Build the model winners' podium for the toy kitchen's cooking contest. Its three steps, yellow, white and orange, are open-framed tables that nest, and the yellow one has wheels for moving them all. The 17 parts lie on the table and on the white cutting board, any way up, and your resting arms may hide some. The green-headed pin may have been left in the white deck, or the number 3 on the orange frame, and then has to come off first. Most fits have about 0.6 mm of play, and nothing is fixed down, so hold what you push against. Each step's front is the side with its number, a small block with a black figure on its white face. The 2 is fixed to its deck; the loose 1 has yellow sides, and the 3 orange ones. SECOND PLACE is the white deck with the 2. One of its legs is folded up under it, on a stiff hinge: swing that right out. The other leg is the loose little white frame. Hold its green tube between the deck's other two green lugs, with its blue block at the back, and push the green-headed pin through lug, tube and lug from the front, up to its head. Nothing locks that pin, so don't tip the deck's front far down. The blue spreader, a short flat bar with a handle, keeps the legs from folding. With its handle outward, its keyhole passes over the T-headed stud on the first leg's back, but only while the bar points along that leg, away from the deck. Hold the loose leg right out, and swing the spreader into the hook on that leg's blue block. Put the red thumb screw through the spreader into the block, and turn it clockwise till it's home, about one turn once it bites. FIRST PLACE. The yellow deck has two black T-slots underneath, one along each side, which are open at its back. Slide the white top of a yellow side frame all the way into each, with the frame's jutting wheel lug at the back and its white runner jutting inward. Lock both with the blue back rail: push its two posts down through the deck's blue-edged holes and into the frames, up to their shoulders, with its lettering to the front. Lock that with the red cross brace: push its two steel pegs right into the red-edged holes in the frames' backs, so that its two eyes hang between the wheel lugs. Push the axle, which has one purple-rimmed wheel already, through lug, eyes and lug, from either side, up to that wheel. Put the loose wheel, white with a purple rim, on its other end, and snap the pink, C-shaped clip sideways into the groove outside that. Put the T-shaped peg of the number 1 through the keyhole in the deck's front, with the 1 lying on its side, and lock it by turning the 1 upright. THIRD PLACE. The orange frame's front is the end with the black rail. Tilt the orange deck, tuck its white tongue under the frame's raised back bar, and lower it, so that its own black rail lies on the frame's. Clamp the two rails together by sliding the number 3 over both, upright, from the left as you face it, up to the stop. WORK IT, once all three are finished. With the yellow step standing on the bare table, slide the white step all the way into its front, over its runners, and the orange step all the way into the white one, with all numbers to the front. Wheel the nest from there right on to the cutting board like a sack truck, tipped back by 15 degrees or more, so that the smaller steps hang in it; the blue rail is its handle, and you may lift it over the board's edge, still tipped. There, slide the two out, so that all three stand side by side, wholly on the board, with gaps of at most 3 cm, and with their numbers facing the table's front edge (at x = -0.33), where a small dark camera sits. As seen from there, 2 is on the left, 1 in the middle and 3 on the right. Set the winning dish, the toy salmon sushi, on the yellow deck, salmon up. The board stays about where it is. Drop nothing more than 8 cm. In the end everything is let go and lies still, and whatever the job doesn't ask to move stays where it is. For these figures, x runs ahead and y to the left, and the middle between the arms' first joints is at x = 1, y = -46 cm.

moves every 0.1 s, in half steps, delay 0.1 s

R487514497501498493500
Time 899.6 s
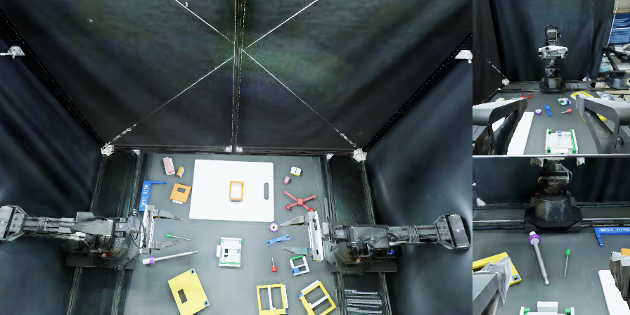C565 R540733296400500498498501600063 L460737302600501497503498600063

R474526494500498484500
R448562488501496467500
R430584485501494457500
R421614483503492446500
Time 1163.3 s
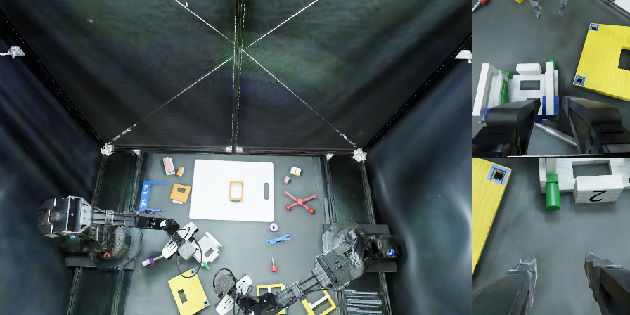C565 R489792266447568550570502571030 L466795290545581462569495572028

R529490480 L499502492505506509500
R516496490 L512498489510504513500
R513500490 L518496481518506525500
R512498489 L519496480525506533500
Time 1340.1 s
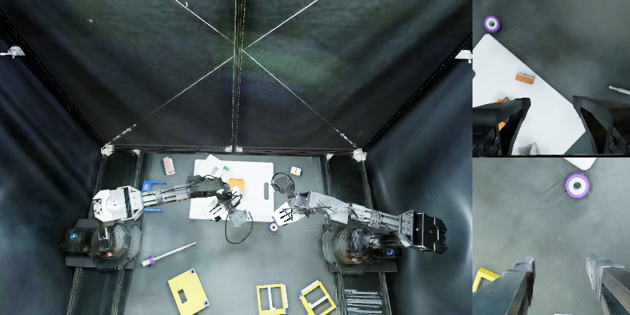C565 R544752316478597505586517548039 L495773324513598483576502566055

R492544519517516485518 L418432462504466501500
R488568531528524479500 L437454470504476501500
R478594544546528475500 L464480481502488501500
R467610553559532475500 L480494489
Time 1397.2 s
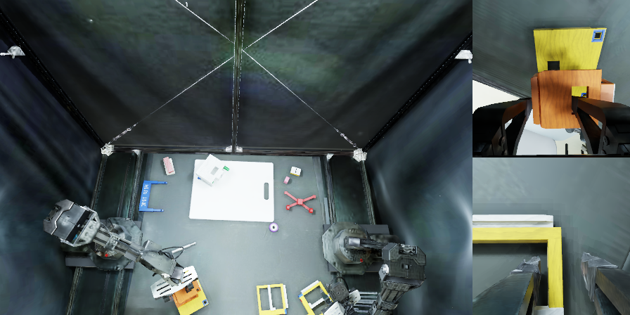C565 R590807262468574559586497551025 L456787254504596471410490457047

R494508508 L592504600519536477490
R495504506 L593514617523538478490
R496502505 L589516626525538479490
R497502503 L579516631527540483490
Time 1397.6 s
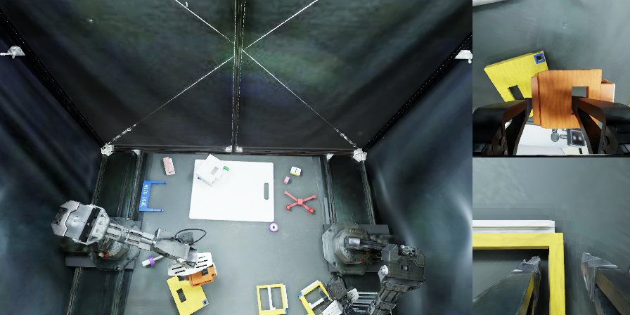C565 R589808263468574559586497551025 L470788272510598481402506479047

R497502503 L574516637527540486490
R497500503 L563516641526540490490
R496500502 L557516646526540493490
R495500503 L545514647527540496490
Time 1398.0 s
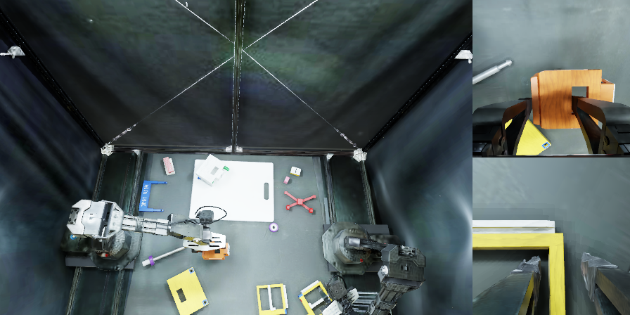C565 R589808263468574559586497551025 L481792296513599493401513507047

R496500502 L538514650527538496490
L527512651526538500490
L522512654526538500490
L512510644523536503490
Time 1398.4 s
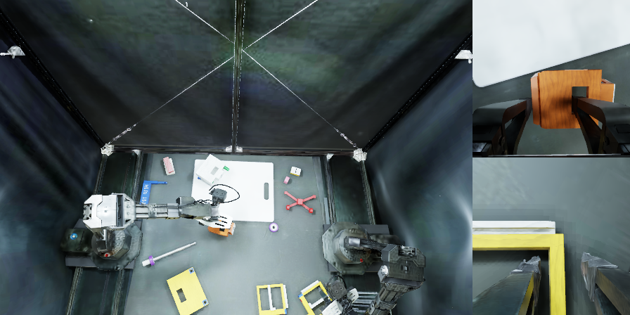C565 R589808263468574559586497551025 L485796322512599505406510533047

R497500503 L507508632522532505490
L506504597516524503490
L507498570513516500490
L511494537507510498490
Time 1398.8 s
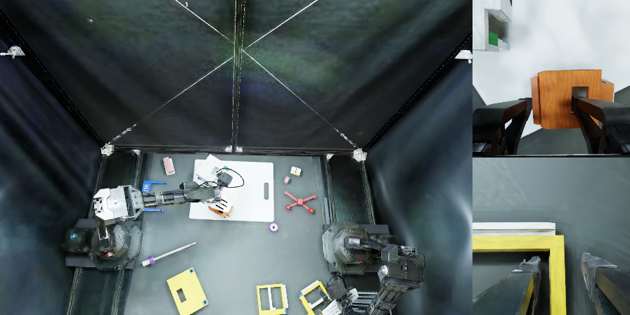C565 R589808263468574559586497551025 L485799342509599514414501550047

L512490517504504498490
R499498494497502500500 L509490505
R500498487 L506490499
R500498490 L506490499
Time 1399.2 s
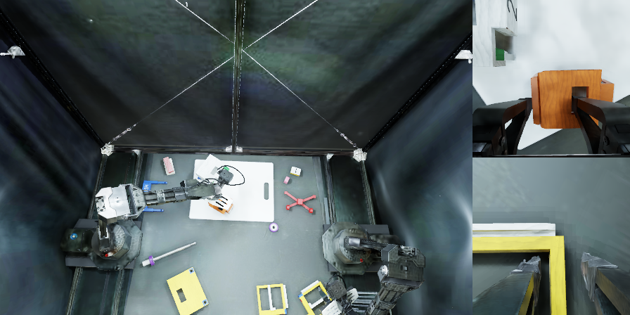C565 R589808263468574559586497551025 L485800345509599515415500553047

R499498489 L507488501
R499498489 L506490499
R500498490 L507490501
R500498490 L504490501
R500498490 L507488501
R500498490 L506490499
R500500490 L506490502
R500500490 L507488501
R500498490 L507488501
R500498490 L506490499
R500498490 L506490499
R499500492 L507490501
R500498490 L507490501
R501496483494498501500 L512480502501502493490
R502496476489498501500 L516474503500502490490
R500496477492498501500 L513490503498500493490
R501496480493498499500 L507508503494500498490
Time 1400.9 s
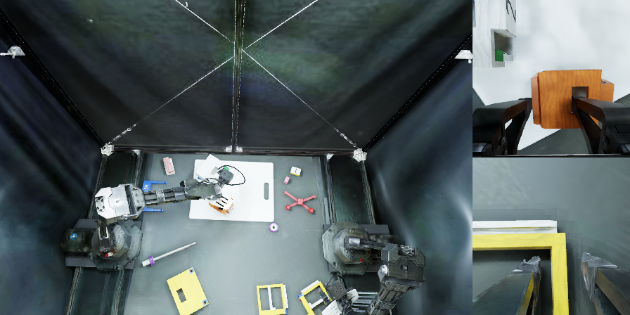C565 R589808263468575558586498550025 L485799345510598515415501553047

R501496483 L499520502493500502490
R501496486 L490528502495500503490
R501496486 L492520504
R501496486 L496516502
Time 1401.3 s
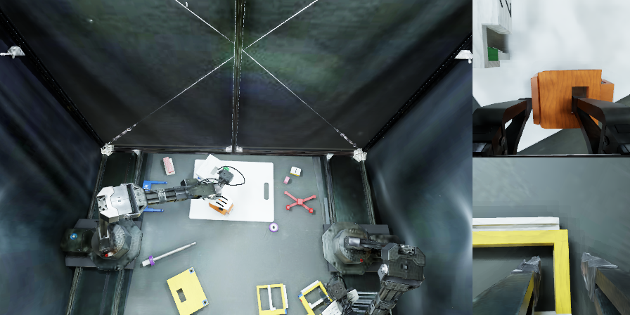C565 R589808262468575557587499550025 L485802344510599512415502553047

R501498486 L496510502
R503496487 L496508502
R501498493497498500500 L500502503
R500498500500500500500 L505498504498498499490
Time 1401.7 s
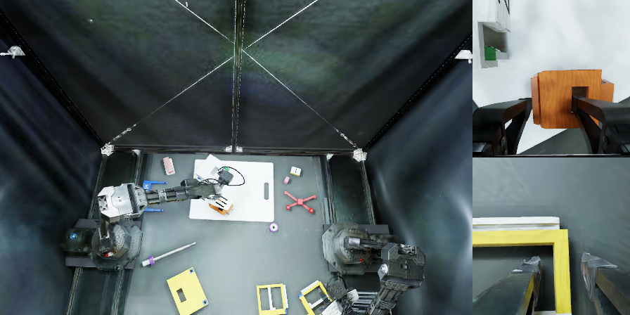C565 R589808262468576557587499550025 L485803344510599512415502553047

L503498505
L503498505
L503498505
L505498507
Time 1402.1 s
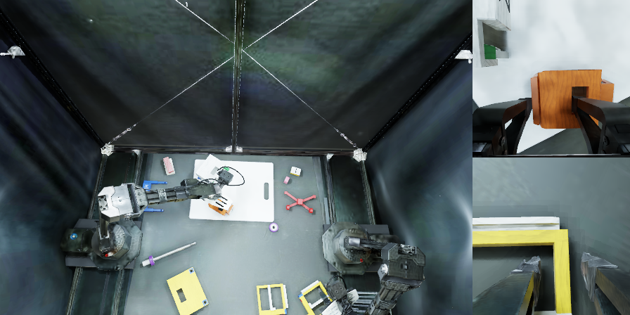C565 R589808262468575557587498550025 L485803344509599511415502552047

L505498504
L505498504
L503498505
R501500496 L505498507
R501500496 L503498505
L503498505
L503498505
L503498505
L505498507
L503498505
R500500497 L507496508501500498514
L509492508503502497507
R500500500500500500476 L507490501
R499500502500500500476 L503488490500502497500
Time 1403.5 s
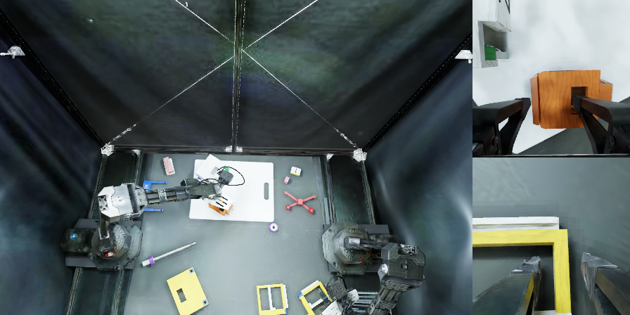C565 R589808262468575557587499550019 L485803344510599511415502553055

R500500500500500500489 L503488490
R500500500500500500493 L502490491
R500500500500500500493 L507476495501502496500
R498500499500500500493 L513464497502500494500
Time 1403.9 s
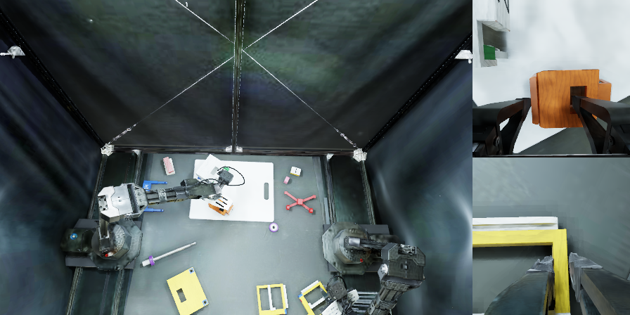C565 R589808262468575557587498550009 L485802344510599511415503553054

L509450495
L509438492502504494500
L505428491501502496500
L504424488
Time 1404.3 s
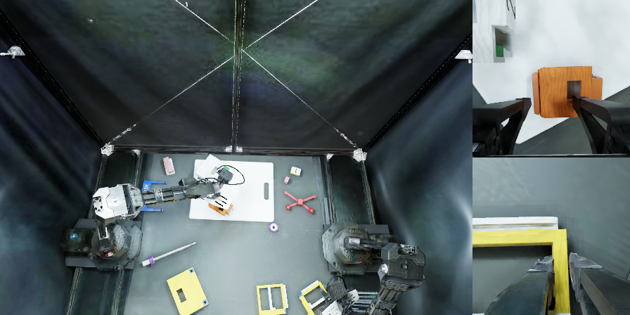C565 R589808262468575557587498550009 L485798343510599511415503553054

L501438464495496496500
L495456442493490497500
L500476405487482494500
L501494378482476493500
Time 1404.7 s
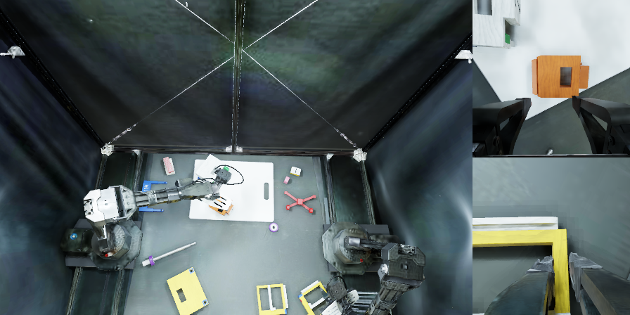C565 R589807262468575557587499550009 L484788337511599509412505548054

L496504358478470495500
L490512348475468495500
L478514346474466500500
L470514347476464501500
